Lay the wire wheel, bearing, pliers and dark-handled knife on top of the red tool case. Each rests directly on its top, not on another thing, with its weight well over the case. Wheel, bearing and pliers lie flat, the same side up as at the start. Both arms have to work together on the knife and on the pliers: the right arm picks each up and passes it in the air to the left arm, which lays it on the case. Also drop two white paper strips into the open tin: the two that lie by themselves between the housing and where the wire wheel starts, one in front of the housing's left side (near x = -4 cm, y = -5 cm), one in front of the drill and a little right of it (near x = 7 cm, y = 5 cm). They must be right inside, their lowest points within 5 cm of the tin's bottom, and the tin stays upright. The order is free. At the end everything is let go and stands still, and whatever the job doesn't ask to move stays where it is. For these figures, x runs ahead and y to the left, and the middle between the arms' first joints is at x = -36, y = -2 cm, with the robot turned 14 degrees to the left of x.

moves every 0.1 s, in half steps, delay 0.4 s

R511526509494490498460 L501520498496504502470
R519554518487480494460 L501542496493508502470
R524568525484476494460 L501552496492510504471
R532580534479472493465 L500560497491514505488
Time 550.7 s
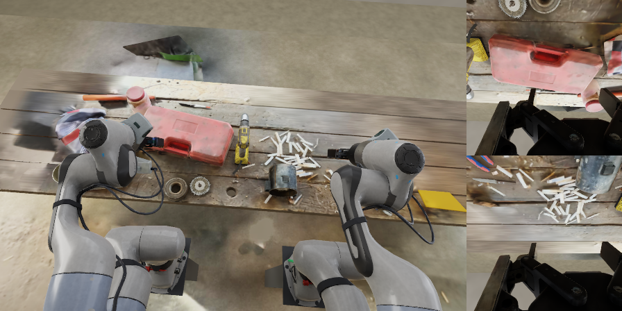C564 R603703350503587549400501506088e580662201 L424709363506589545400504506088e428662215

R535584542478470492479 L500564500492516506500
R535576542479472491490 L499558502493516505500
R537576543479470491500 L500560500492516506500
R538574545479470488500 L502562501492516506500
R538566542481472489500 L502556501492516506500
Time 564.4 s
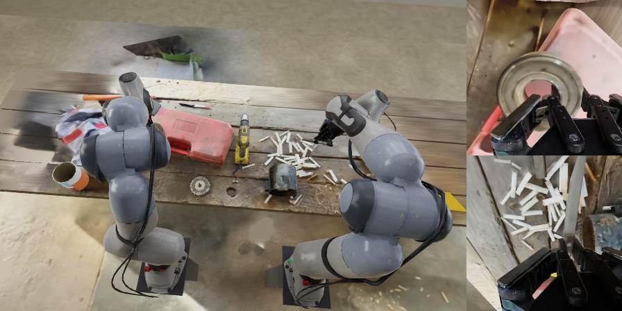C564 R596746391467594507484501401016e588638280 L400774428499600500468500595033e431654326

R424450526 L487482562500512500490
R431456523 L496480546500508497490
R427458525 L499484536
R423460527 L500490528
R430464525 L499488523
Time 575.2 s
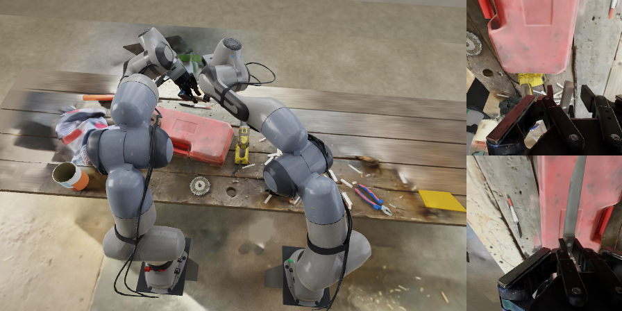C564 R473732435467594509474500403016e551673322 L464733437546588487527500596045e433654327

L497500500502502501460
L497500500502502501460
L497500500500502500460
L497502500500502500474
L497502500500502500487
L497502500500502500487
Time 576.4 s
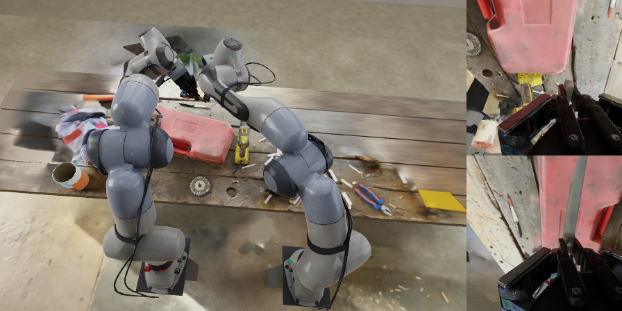C564 R473732435467594509474500403015e551673323 L464733437546588487527500596013e433654327

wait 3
R500500500500502500525
R500500500500502500525
R500500500500502500525
R500500500500502500517
R500500500500502500506 L504500501
L504500501
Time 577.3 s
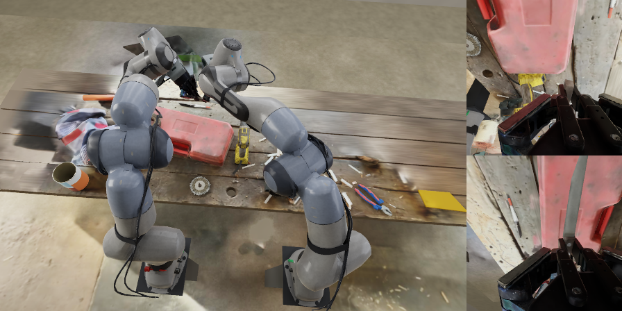C564 R473732435467594509474500403023e551673323 L464733437545588487528500596013e433654327

L504498501
L503498503
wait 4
R529492490 L497522503
R557482482 L495548503
R580474473 L491568505
R597470458498498499536 L486582507
R604470446498496499536 L483588504
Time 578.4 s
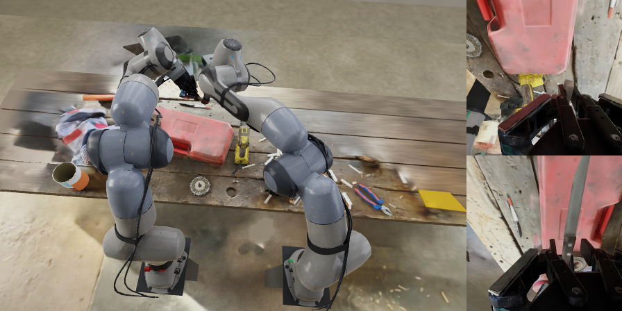C564 R473732435467594510473500404040e553671321 L464734437545588487528500596013e433655328

R602474439500494500535 L483584502
R600484432500494500524 L483580499
R598492428500494500512 L483578499
R594498427 L486574498
R593500426 L486576498
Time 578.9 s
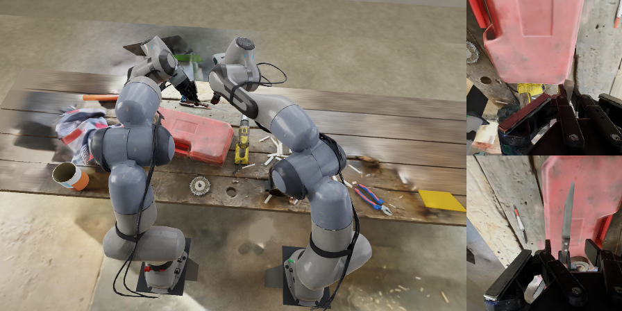C564 R487729433467594510471500404064e558663316 L462747438544588485527502596013e433658331

R591500428 L487578500
R590498429 L487576500
R590496429 L487578500
R589494431 L487578500505502497490
R587494432503494500500 L489576501505502497490
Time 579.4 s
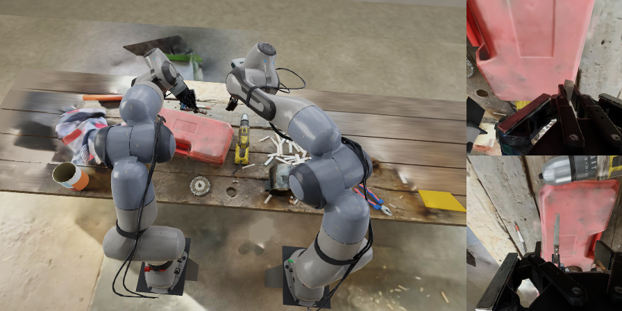C564 R504729424467594510471500404076e566651306 L459762438544589485527503596013e432662335

R587494432503494500500 L493558499505500497490
R586496434 L498542499505500497490
R583496434 L501528496505502497490
R583498434 L504512495505502497490
R582498436503496500500 L502508494505502497490
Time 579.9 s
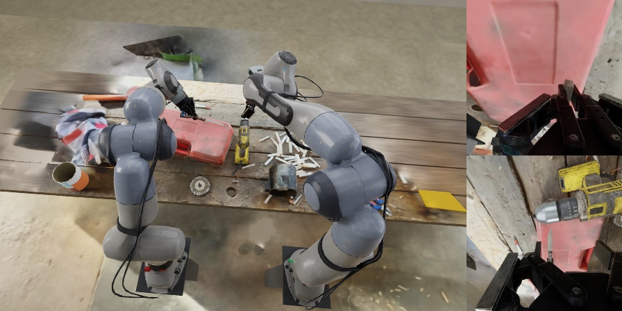C564 R521730416467594509471499404076e573644296 L457777439544589485527503596013e432667339

R581498437 L502508494505502497490
R582502438 L502508494505502497517
R582504438503498500500 L502508494505502497517
R581506440 L502508494504502495517
R580508441503500500500 L501488493503500497508
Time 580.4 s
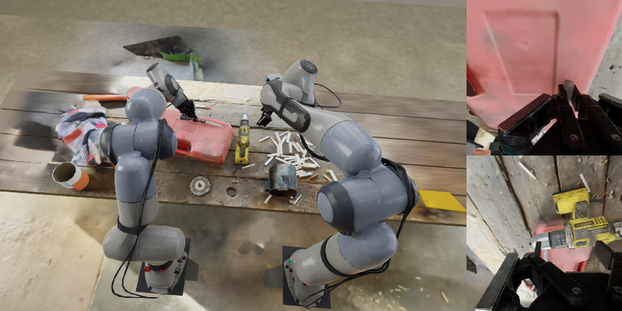C564 R537732407467594509470499405076e578640286 L456779439544589485527503596013e432668341

R500500500500500500500 L500500500500500500500
R500500500
R485496508
R491498508
R492498506
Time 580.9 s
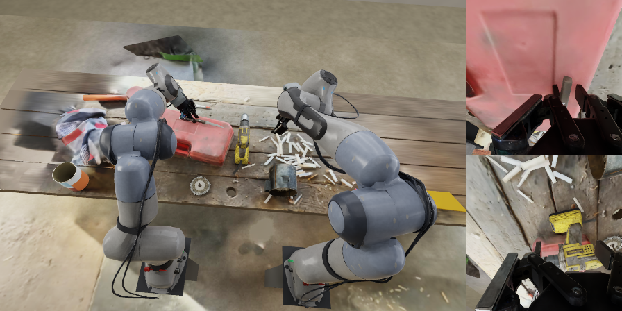C564 R553735399468594510467498406076e581638279 L457779440544589486527502596030e431668340

R492498506
R517510496500502500500 L500478500
R542522483500504500500 L500454500
R564532473501506498500 L500434500
R579536461501508498500 L499432494
R584534452501508498500 L497436487
R582526446503506500500 L496448483497498503500
R580522441503506500500 L494462476496496505506
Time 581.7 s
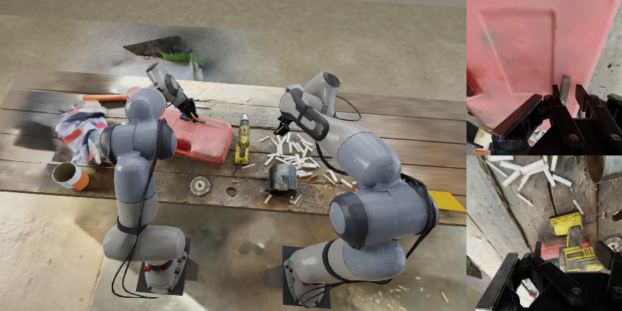C564 R555737399468594510465498406076e582637278 L457777440544589487527500596030e431668340

R578520440504506501500 L495472472495494506506
R575518440504506501500 L495478465494494508506
R575520440504504501500 L496480455495494509500
R575522440504504501500 L497482448495492512500
R573522443504504501500 L498484443497492513500
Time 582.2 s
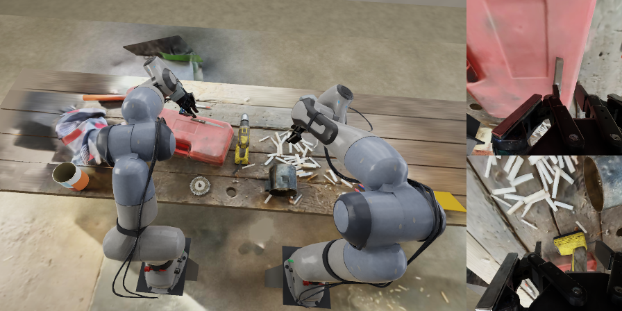C564 R573747392470595511458498409076e585637276 L458769440545588488527499596036e432664337

R573522443503506500500 L498486431499490517500
R573522443503506500500 L496490417499488520500
R572520445504506501500 L496490408499488523500
R573520446504504501500 L496490401499486523500
R574520445504504501500 L495488400499486523500
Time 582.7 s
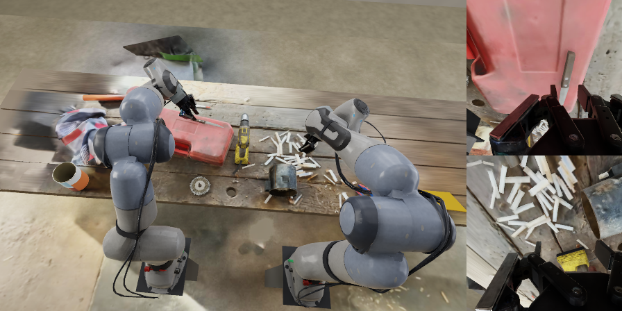C564 R588753384471595513452498412076e587636272 L459768434543590489524500597036e433659331

R570520447504506501500 L492488400501486521500
R570520447504506501500 L491488401501486521500
R569522448504506501500 L490490403501486521500
R568522450506504499500 L490490406501486521500
R571524452506504499500 L490488406502486520500
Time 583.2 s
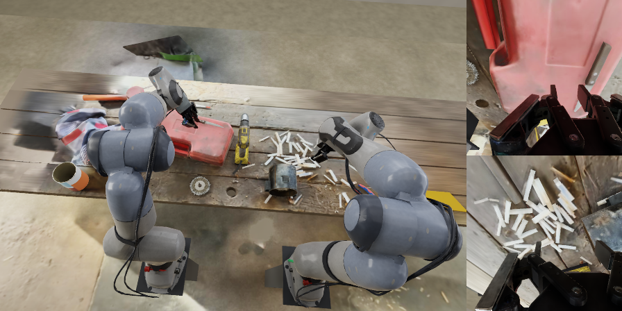C564 R602760377473595514447497415076e589636271 L460769422536593491518502598036e435651322

R571526452503504500500 L493488406502486520500
R571528455503506500500 L491488407502486520500
R573532456503506500500 L493486408502486520500
R576538459501506498500 L493486408503486521500
R576540459501504498500 L496486411505486519500
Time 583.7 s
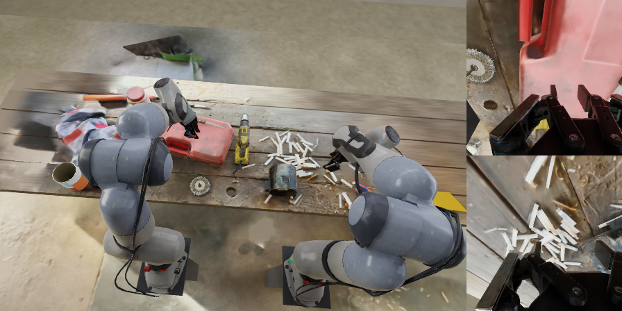C564 R617765369474595517442498418076e591636270 L461770407527596494511503599036e436644310

R579544459498504499500 L497486409505486519500
R580544460498504499500 L499486411504486517500
R580544463498504499500 L500486412504486517500
R583542465500504497500 L499488413504488517500
R585540467500504497500 L499488413506488518500
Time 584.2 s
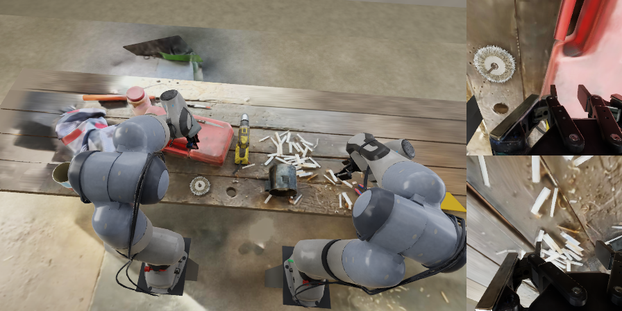C564 R631771361475595520437499422076e593637271 L461770393517598496504504600036e436639298

R584540468498504499500 L499488416506488518500
R586540468498506499500 L499496416506488515500
R588542466498506499500 L500504419506488515500
R586542468 L497510422507490514500
R585542467498504499500 L499522429507492511500
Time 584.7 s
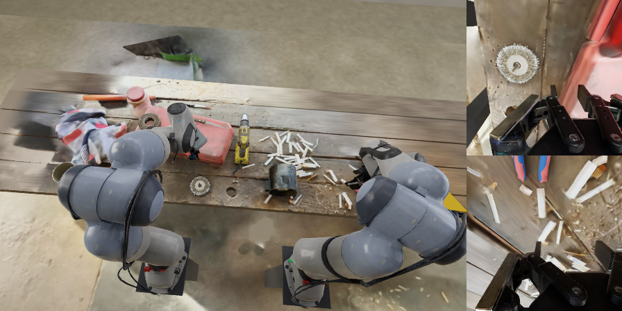C564 R647778352477595521431500427076e597639278 L463771377508600497496504600036e435637287

R585542467498504499500 L498530436505492509500
R578538469499504502500 L498534443506494508500
R559530479 L496522461505496507500
R550524484 L499520470505496504500
R541520488500498503500 L501516477505498504500
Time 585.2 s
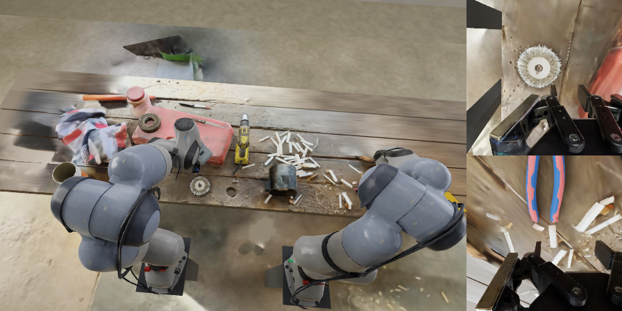C564 R662785345480595523427501432076e602642286 L464777364502600498492502600036e435636280

R537518489 L503518481505498504500
R532516490500498503500 L503518481
R526512490 L503518484
R524510494 L505516488
R521508494502496504500 L505516491
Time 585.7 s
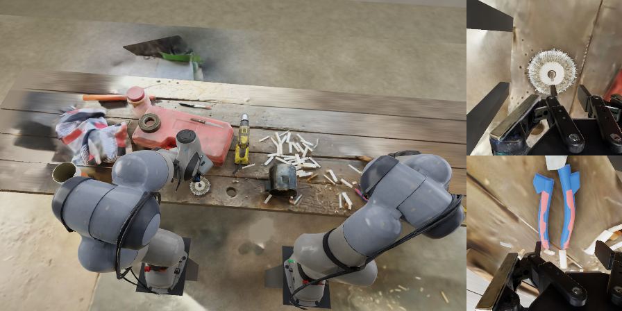C564 R671790341481596523425501434076e606645292 L463781359501600499491501600036e435636280

R519508495 L505514491
R518508494502498504500 L505514491
R518508494 L505514491
R513506497 L505510494
R508504499 L507506495
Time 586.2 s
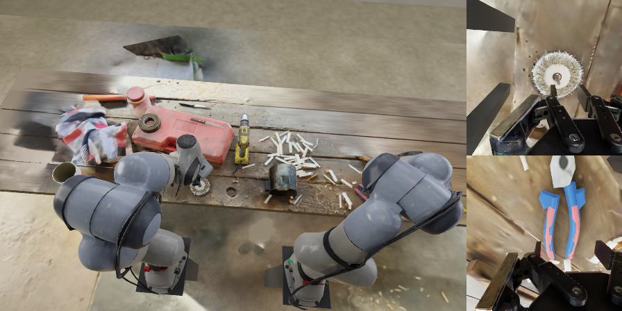C564 R675792339481596523424500436076e608647294 L463784357501600499491501600036e435636280

R504502501502494501500 L507502498
R502500501502494501500 L507500498
L506500499
L506500499
L504500498
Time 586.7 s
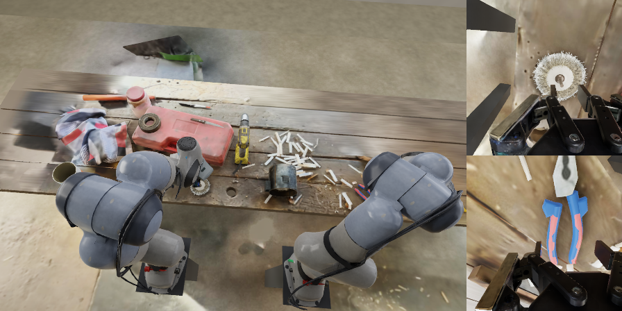C564 R677793338481596523423500436076e610648295 L463786356501600499491501600036e436636282

hold
hold
hold
hold
hold
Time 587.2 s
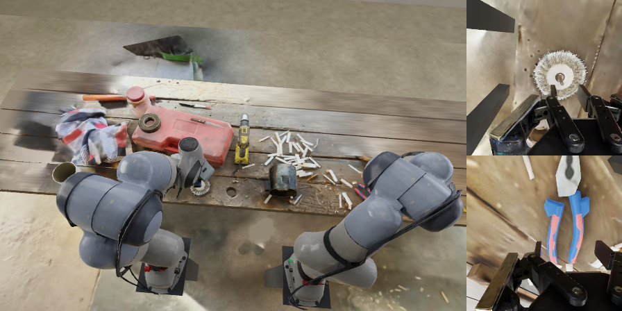C564 R677792338480595523424500434076e610648296 L464786356500600500490500600036e436636282

R501506493 L497512500
R504510485 L496524502
R504518485 L496538502
R503522487 L496546502
R502530491 L496542502
R500532497 L496532502
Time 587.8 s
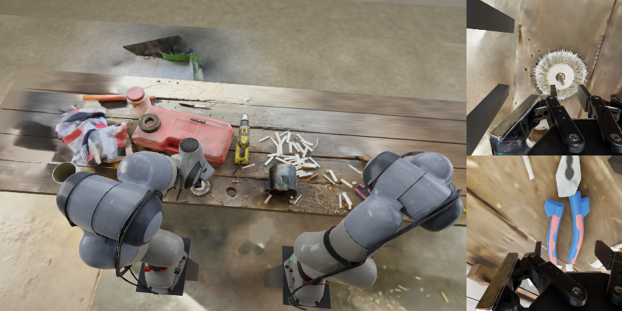C564 R678793338480595523424500434076e610648296 L464787356500600501490499600036e436636283

R500532500 L495522503
R502528504 L494514508
R505526504 L495510509
R505524504 L494508511
R506524502 L495508509
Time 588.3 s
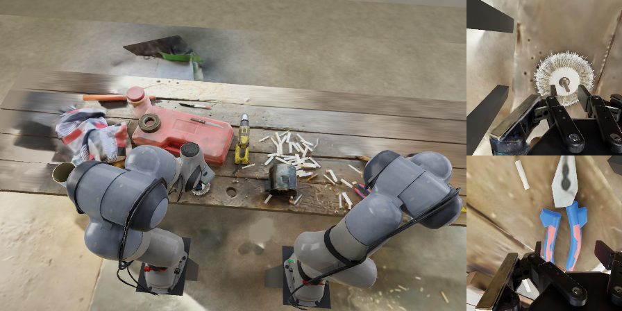C564 R678797336479595523424500435076e612650298 L464793355500600500491500600036e438637290

R506520502 L495508509
R506514502 L494506511
R506510502 L494504511
R506504502 L494504511
R505502504 L494502511
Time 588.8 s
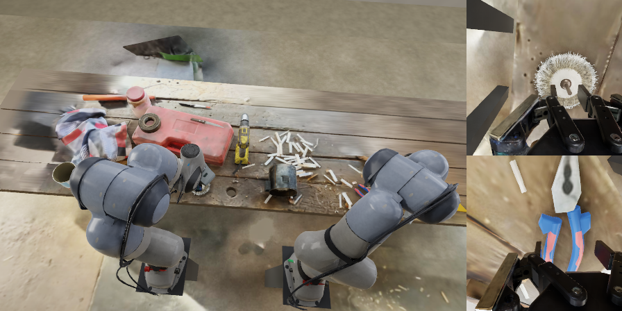C564 R677801336479595523425499434076e613652301 L464795355500600501491499600036e439638292

R505502504 L494502511
R505502504 L495502509
L496502507
L499502504
hold
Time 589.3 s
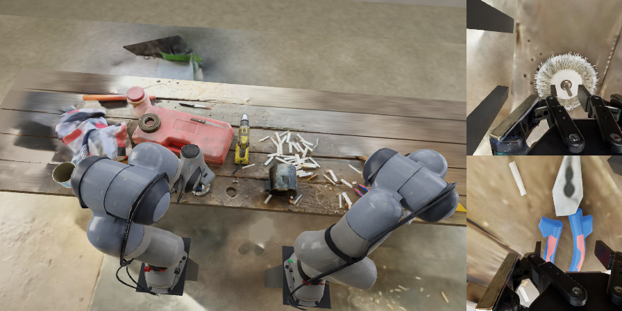C564 R678802336479595523425499434076e614653302 L464795355500600500490500600036e439638293

hold
hold
hold
hold
hold
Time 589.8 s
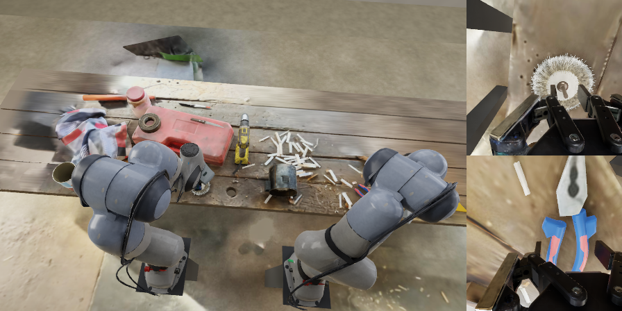C564 R678802336481595523425500434076e614653302 L463796356500600500490500599036e439638294

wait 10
R498498499500500500460 L501498498500500500464
R498498499500500500460 L501498498500500500464
R500498500500500500460 L500498500500500500465
R500498500500500500460 L500498500500500500483
R497498500502500501460 L500496500500500500494
R497498500502500501460 L500496500500500500494
R497498500502500501460 L500496500500500500495
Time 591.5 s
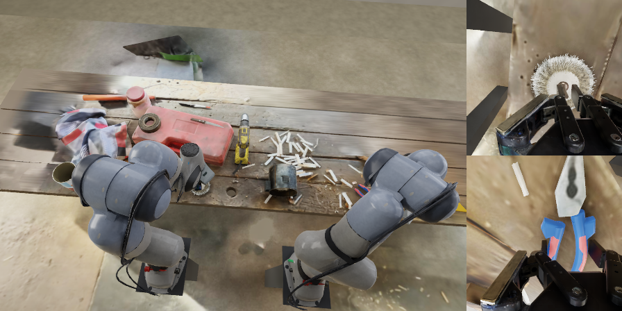C564 R678803336481595523424500435058e614653302 L463796356500600500490500600006e439638294

hold
hold
hold
hold
hold
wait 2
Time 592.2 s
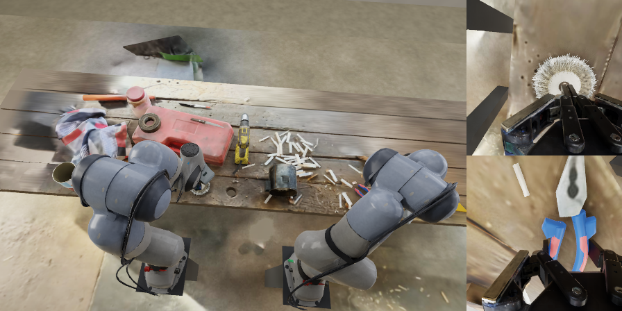C564 R678803336481595523424500435058e614653301 L463796355499600500490500600005e439638294

hold
hold
hold
hold
R483458504 L498458506
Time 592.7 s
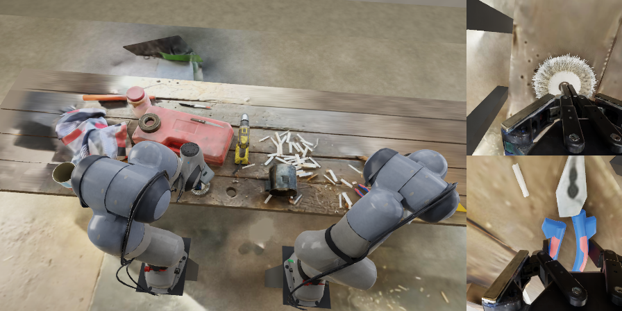C564 R678803336481595523424500435058e614653301 L463795356500600500490500600005e438638292

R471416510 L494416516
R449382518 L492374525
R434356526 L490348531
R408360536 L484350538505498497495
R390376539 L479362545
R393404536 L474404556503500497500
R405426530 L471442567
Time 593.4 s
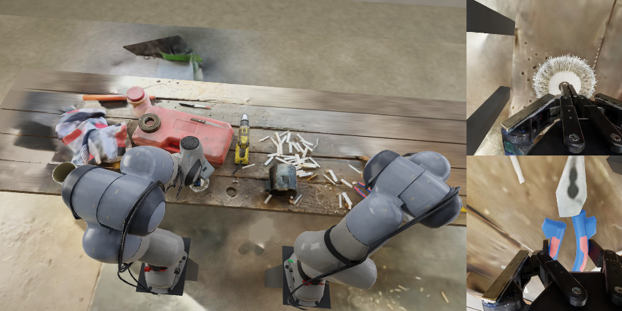C564 R674793338479595522425499434058e609648294 L462783359498600498491502600005e436636282

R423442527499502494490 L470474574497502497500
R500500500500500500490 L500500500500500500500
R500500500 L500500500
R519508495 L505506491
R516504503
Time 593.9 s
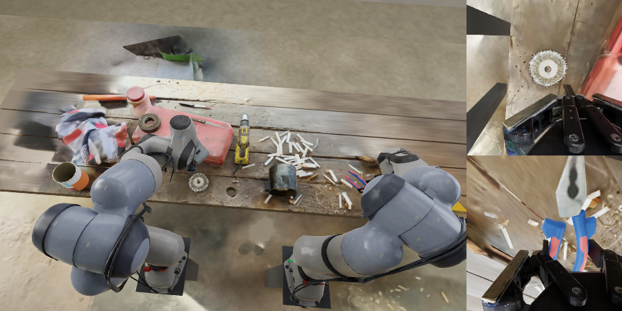C564 R651775345476594524425498434058e598638275 L458760368500600502492498600000e431636266

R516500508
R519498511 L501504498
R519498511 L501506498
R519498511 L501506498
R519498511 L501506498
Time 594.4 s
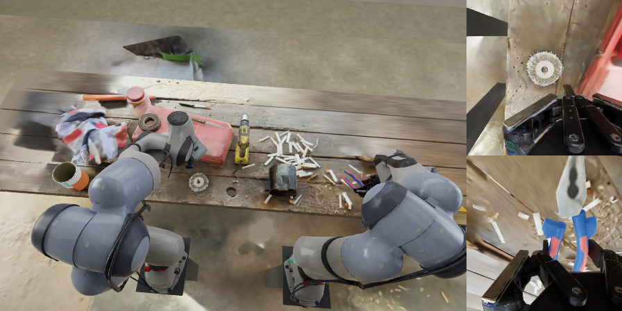C564 R650776344475594524425497434058e597637271 L458760367500600502493498600000e430636266

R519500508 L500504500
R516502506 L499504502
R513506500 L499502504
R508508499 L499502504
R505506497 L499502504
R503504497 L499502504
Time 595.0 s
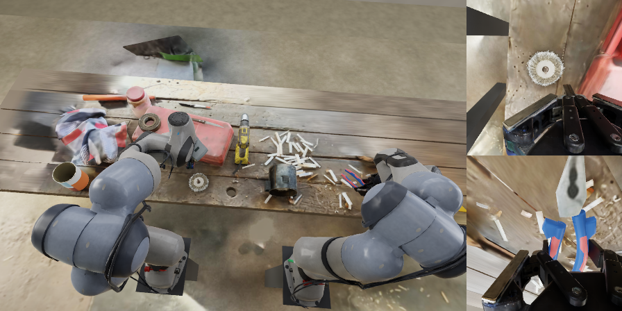C564 R651775345476594525425499434058e597637272 L458760367500600502492498600000e430636266

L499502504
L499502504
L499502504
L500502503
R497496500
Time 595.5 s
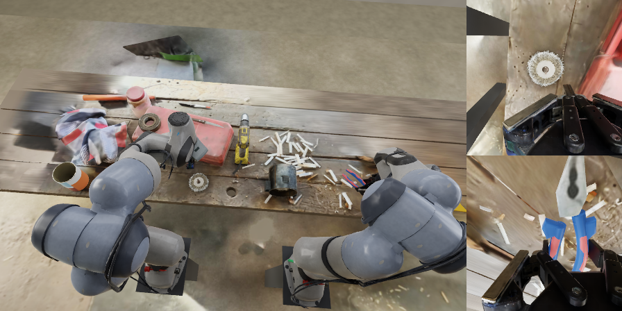C564 R653776345477594524425498434058e598638273 L458760367500600502491498600000e430636266

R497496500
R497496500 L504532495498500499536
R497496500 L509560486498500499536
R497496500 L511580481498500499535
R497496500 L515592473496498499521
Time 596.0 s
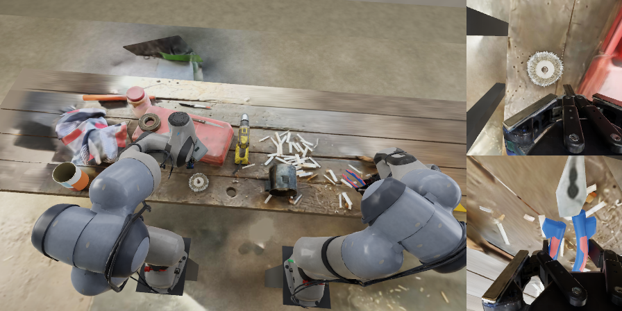C564 R653776345477595523425498433058e598638273 L458760367500600502492498600000e431636267

R497496500 L517596473496498499508
R497496500 L520590475
R497496500 L519586480
R497496500 L517576483
R497496500 L514566486497498497500
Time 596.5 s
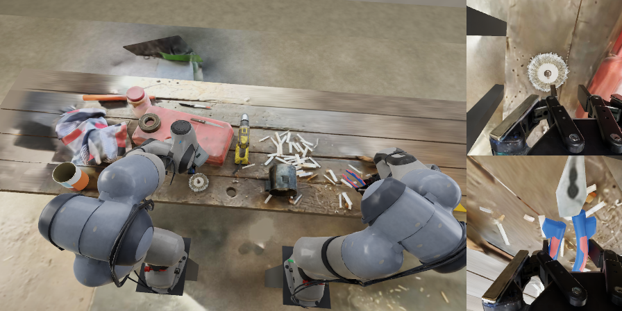C564 R653776345477595523425498434058e598638273 L459773364499600502491498600036e433636274

R497496500 L510552491
R497496500 L508542494
L507534495
L505528497
L507524498
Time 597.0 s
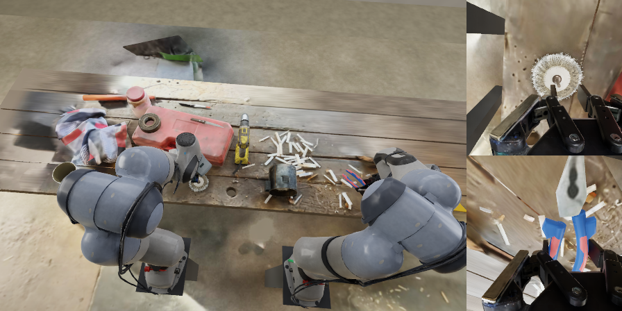C564 R653776345477595523425498434058e598638273 L461787361500600501491499600036e436637286

L507522498
R497502497 L506520499
R497502497 L506520499
R497502497 L506518499
L504512501
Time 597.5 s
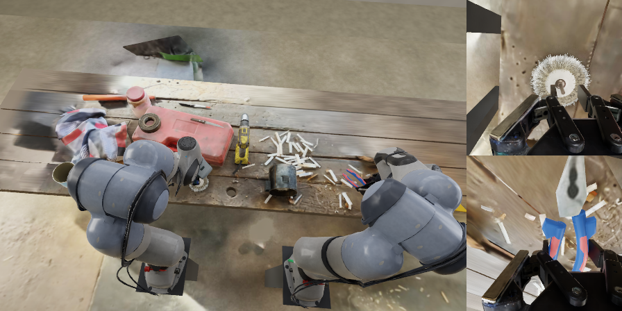C564 R653775345477594524425499434058e598638273 L461793361500600501491499600036e438638293

L504506501
L504502501
L503500503
L505500504
L503500503
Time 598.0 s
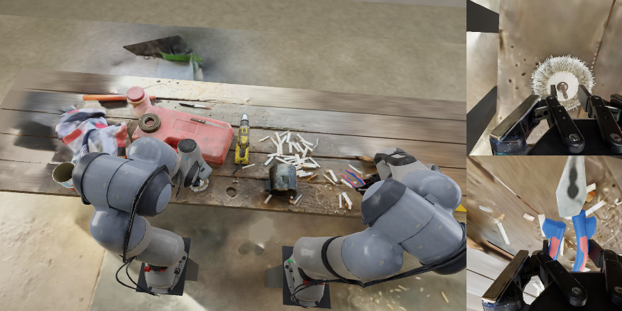C564 R653776345477594523425498434058e598638273 L461796361500600500491500600036e439639296

hold
hold
hold
hold
hold
hold
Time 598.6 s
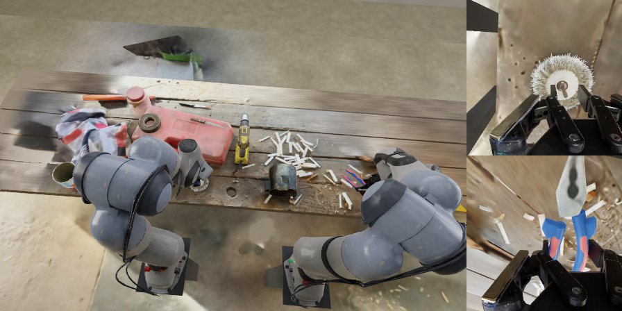C564 R653776345477594524425498434058e598638273 L462796361500600501491499600036e439639297

hold
L500498500500498500464
L500498500500500500464
L500498500500500500465
L500498500500500500483
L500498500500500500494
L500498500500500500494
L500498500500500500495
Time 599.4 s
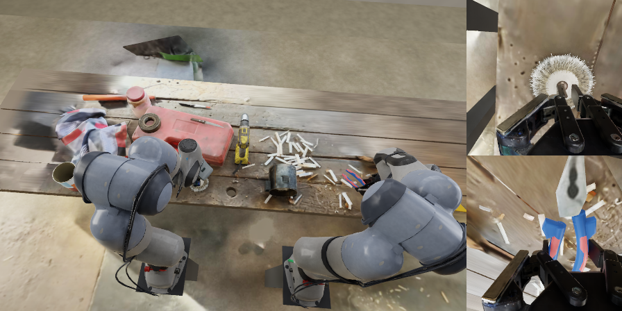C564 R652776345477594524425498434058e598638273 L462796361500600501490500600007e439639297

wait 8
R478488511 L497470503
R456476518 L496440507
R440466525 L494414511
R429458529 L493392512
R423456530 L491382511
R425456528 L491384508
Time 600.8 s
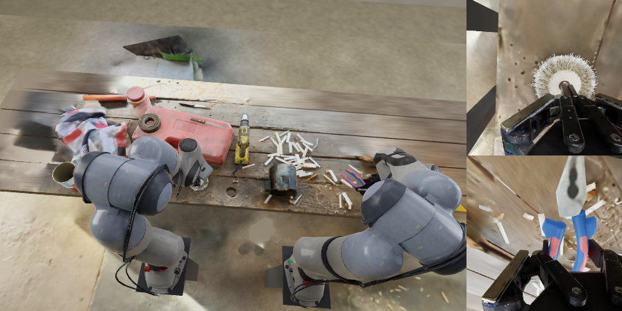C564 R651775346477595523425498434058e597637271 L462795361500600499490501600006e438638294

R420456530 L488392511
R419456532 L486402517
R427462528 L486420520
R425462528 L479438535500506497495
R423462530 L475454549500508497495
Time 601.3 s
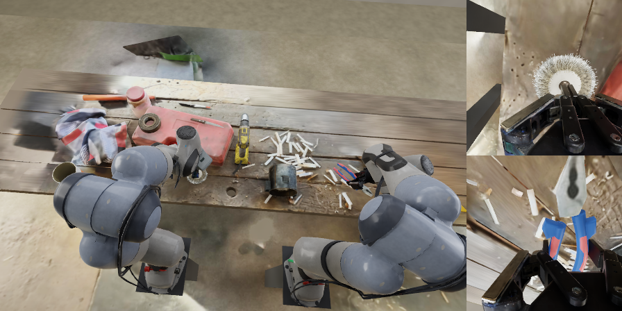C564 R638767351477594523426498433058e593636262 L461776365499600500489500599005e434636280

R429466527 L472468552500510497495
R427466528 L465482567500510500495
R426464527 L459496580499510502495
R426464527 L456506591499512502495
R421462526 L453512601497512503495
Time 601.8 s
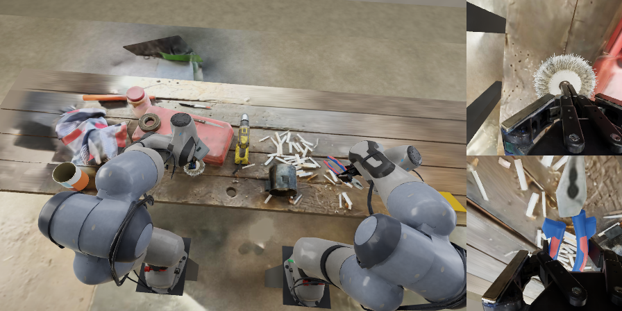C564 R625760357478594524425499434058e589636254 L458764370501600501489499599005e432636274

R419462526 L452516605497512503495
R421462526 L452516605497512503495
R421462526 L450514604496514505495
R420460527 L451512603496514505495
R422460529 L453510601497514503495
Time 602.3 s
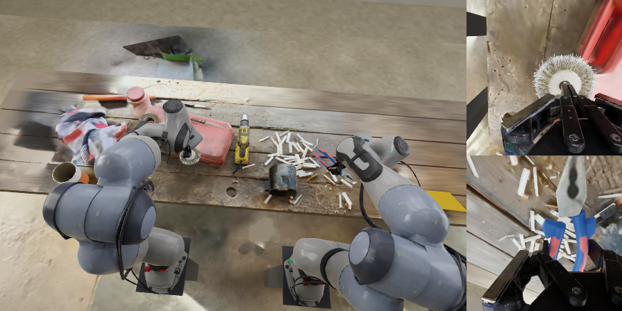C564 R612753362478594525425500434058e586637249 L452762384502600502492499600005e432636282

R422456531 L451510603497512503495
R421456533496500505490 L451512603497512503496
R421456536496500505490e510500503 L451512600499512502496
R420458537496498505490e511498509 L453512601499514502496
R417460538496498505490 L453512601499514502496
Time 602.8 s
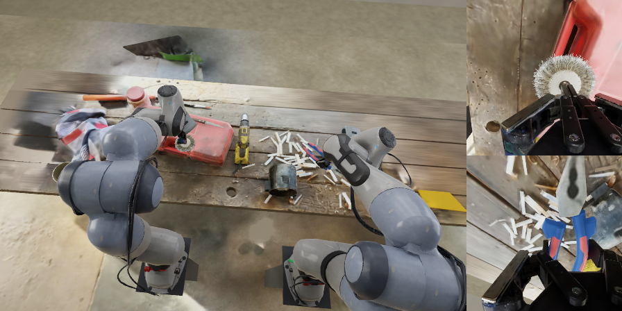C564 R599747367479594525425501434058e584637246 L445763401501600501496499600005e434639297

R418462536496498505490 L455512601497512500496
R417464538496496505490 L454514602497512500496
R413466539496496505490 L456516604498512499496
R417470538496496505490 L458518598498512499496
R411474541495494503490 L466524578497510497496
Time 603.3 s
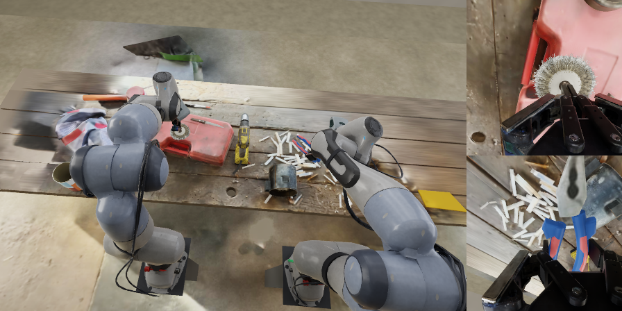C564 R586739372478594525425501434058e583637245 L438763417500600501501499600005e434644310

R406480544493492505490 L476530560497508497496
R413486545493492505490 L484528544498506496496
R408492551493492505490 L490534531498506496496
R404498556491490505490 L491538521498506496496
R408502554491492505490 L493538515499506494496
